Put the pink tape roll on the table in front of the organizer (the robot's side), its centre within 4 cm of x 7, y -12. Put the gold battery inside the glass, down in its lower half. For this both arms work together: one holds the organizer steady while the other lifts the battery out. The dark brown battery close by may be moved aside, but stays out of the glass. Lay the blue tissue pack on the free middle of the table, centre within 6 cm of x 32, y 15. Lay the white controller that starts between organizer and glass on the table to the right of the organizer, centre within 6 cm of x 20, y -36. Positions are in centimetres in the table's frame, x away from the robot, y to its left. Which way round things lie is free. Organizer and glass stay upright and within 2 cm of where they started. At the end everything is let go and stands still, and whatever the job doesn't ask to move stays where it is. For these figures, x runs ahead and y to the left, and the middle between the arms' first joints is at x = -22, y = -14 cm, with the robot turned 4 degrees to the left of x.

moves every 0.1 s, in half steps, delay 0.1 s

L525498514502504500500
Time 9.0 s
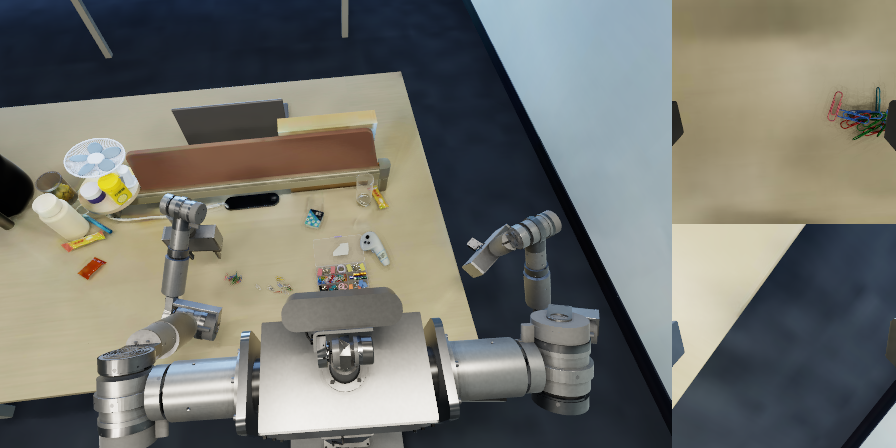C560 R602772376500596527571481568080e638761324 L391782384500600500600500504080e387759327

L550500525502506500500
L585498542504510498500
L607496553506514496500
L616496556508516497500
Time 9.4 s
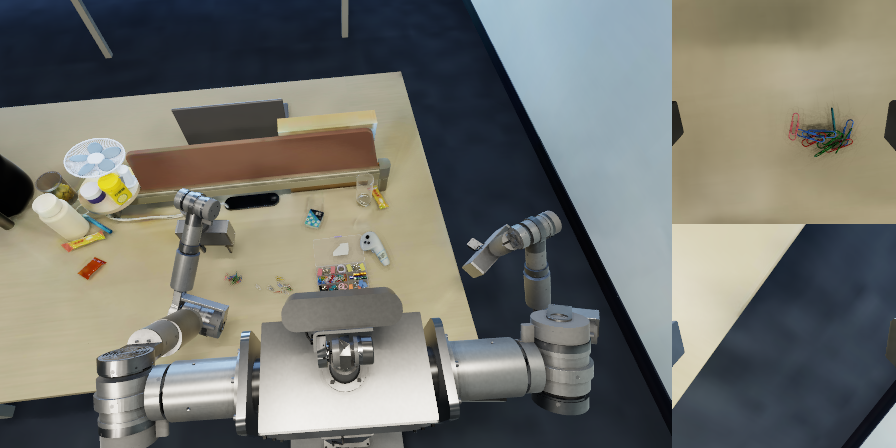C560 R602772376500596527571481568080e638761324 L403781391500600503600500498080e392757330

L616498556508516499500e540476535
L618500556506518498500e536470536
L614500558506518500500
L616502558506512500500
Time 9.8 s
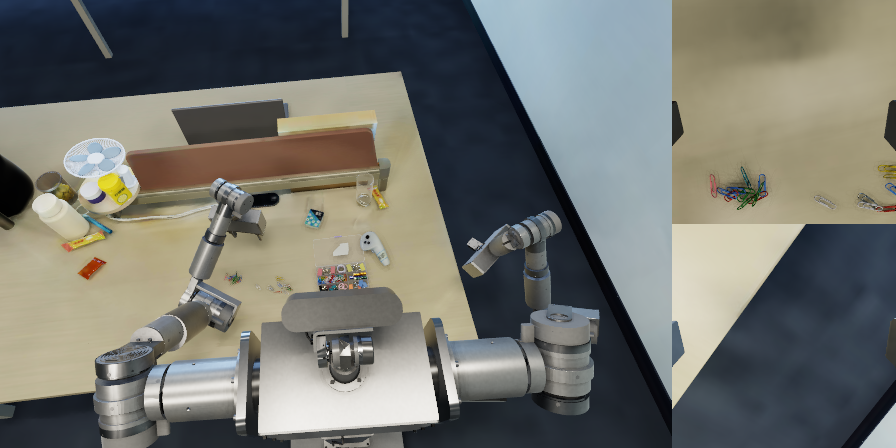C560 R602772377500596527571481568080e638761324 L427780403502600509599499485080e401751338

L618504558506510498500
L618508556504510498500e545452539
L618510556504510498500e541442543
L610510560506512500500
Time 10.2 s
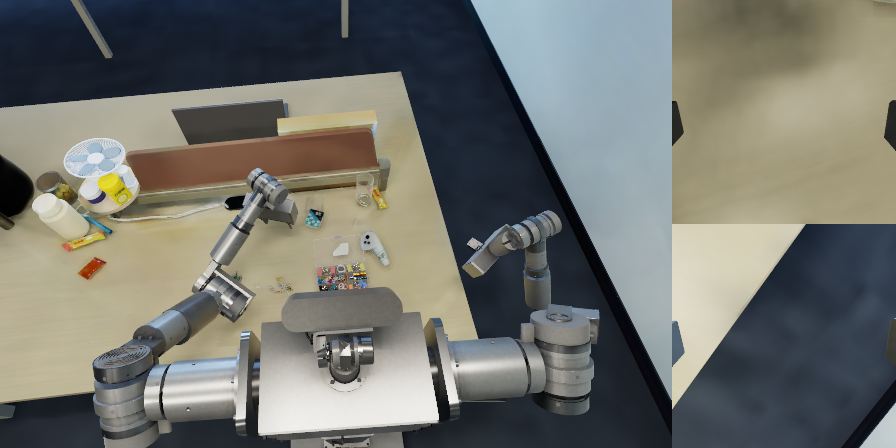C560 R602772377500596527571481568080e638761324 L451782416504599513597499477080e412743345

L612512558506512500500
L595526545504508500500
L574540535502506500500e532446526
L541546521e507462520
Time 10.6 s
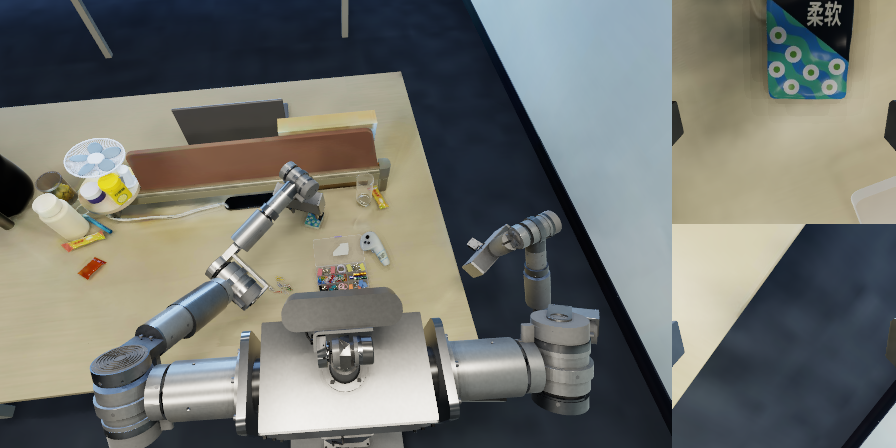C560 R602772377500596527571481568080e638761324 L472786427506598517595499470080e423732351

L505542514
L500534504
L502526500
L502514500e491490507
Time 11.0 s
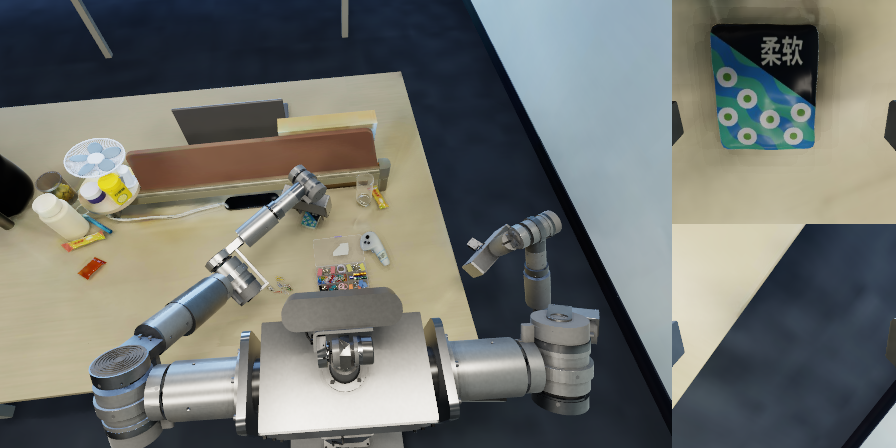C560 R602772377500596527571481568080e638761324 L475793430506598517595500470080e424728353

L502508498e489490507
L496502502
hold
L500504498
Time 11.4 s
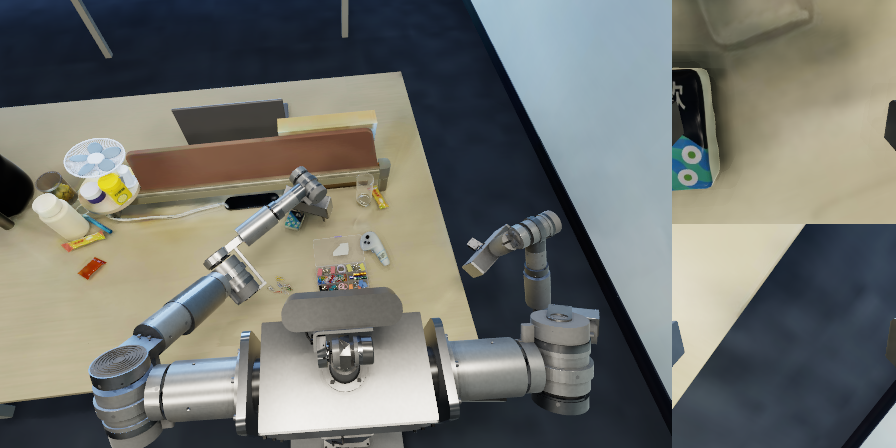C560 R602772377500596527571481568080e638761324 L476794429506598516595500469080e423727354

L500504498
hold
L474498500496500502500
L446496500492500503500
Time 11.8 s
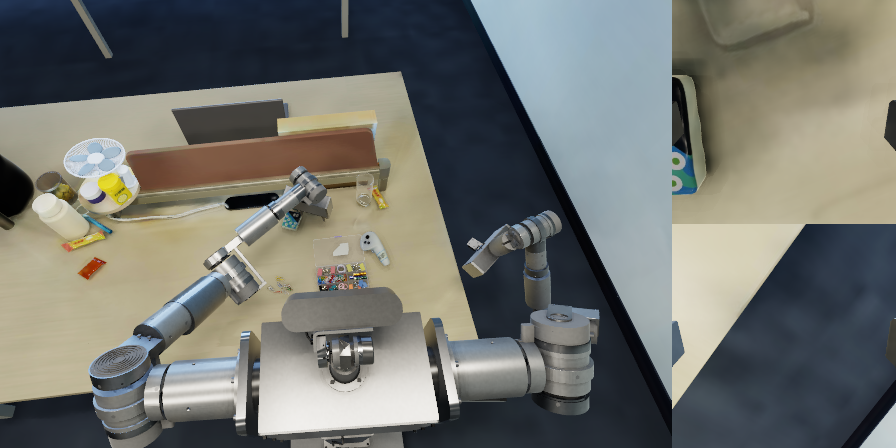C560 R602772377500596527571481568080e638761324 L475794429505599516595500469080e422727354

L423492505490500503500
L413490506488500503500e447474518
L429500507492498503500e455476517
L445508508496498504500
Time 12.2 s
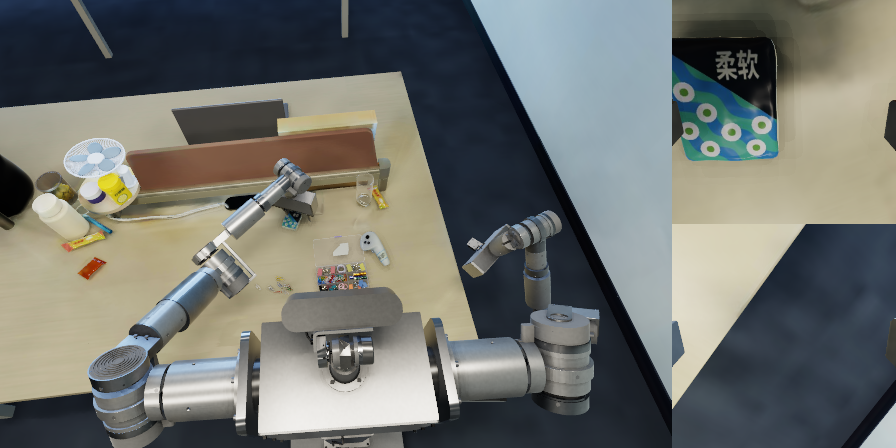C560 R602772377500596527571481568080e638761324 L461793429504600508595499469080e415724357

L474514502
L490516501
L498510502
hold
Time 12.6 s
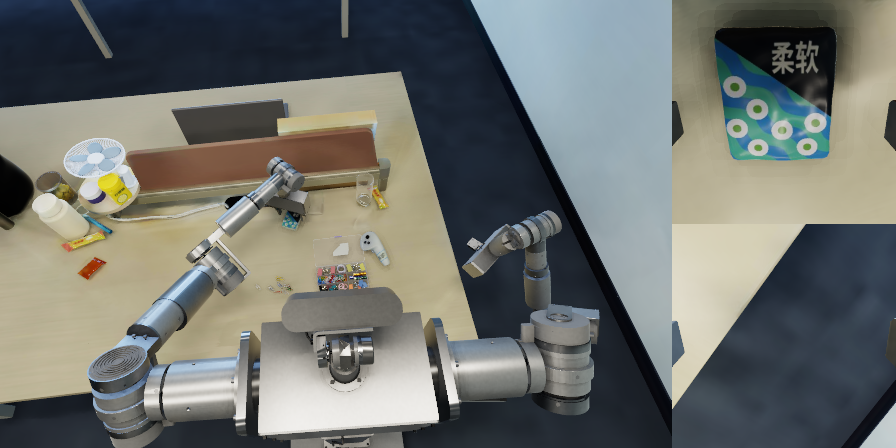C560 R602772377500596527571481568080e638761324 L456795430502600507595500469080e412723357

hold
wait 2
L500514498
L498530498500496500500
L498532498
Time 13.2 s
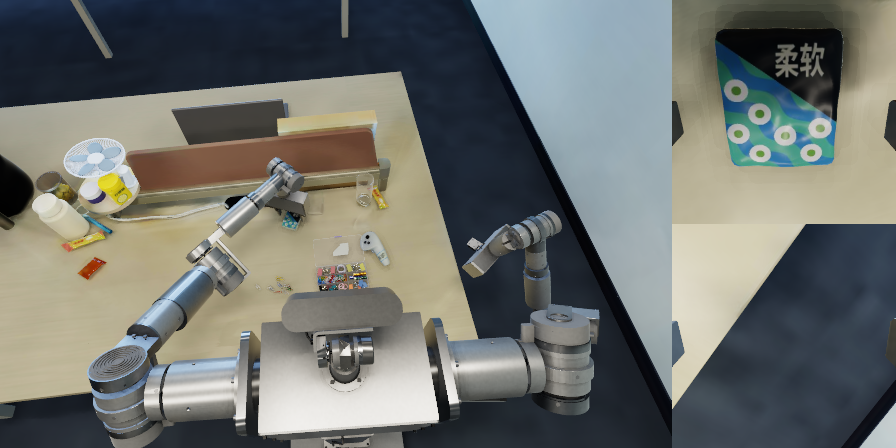C560 R602772377500596527571481568080e638761324 L456797431503600507595500470080e412723357

L500528498
L500518500500500500478
L500514500500500500478e500494504
L500508500500500500492e498492504
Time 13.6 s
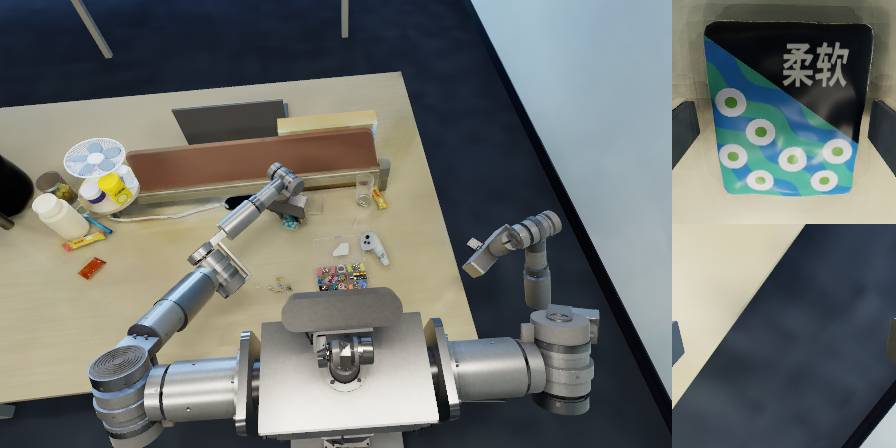C560 R602772377500596527571481568080e638761324 L456802430503600507596499471064e413725357

L496502500
hold
hold
hold
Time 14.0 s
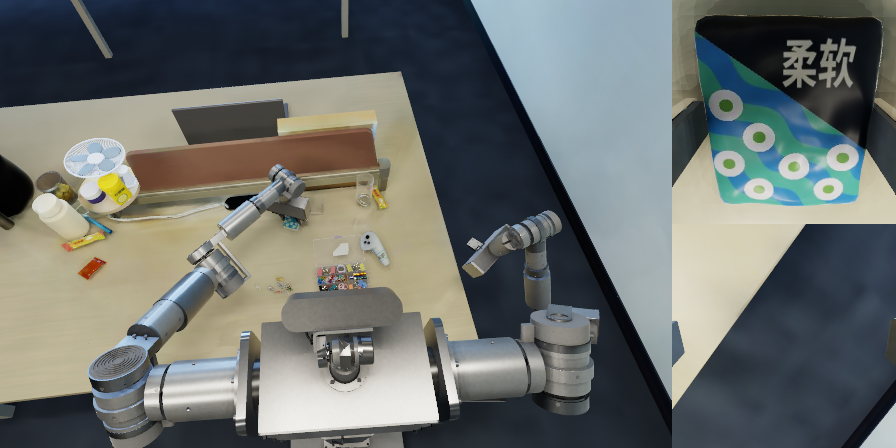C560 R602772377500596527571481568080e638761324 L456803430503600507596499470060e412724357

hold
L500500500500500500495
L500500502500500500495
L500500500500500500495
L500500500500500500495
L500500500500500500495
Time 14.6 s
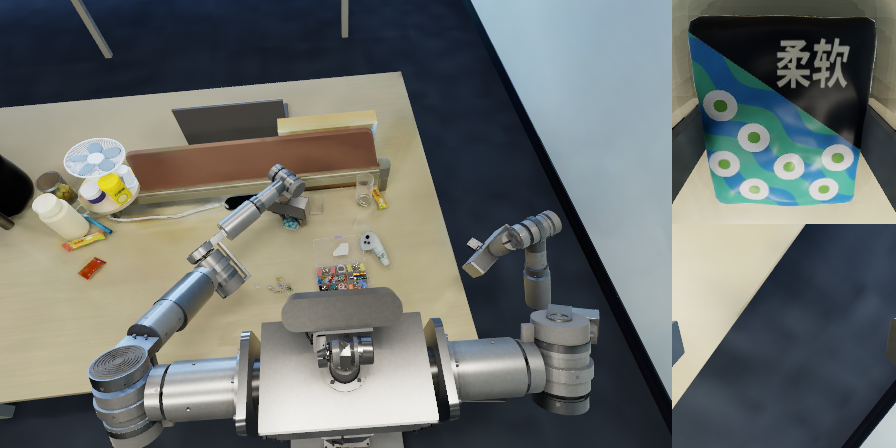C560 R602772377500596527571481568080e638761324 L456803430503600507596500470053e412724357

L500500500500500500495
L502500500500500500495
L500500500500500500495
L497474492500500500495
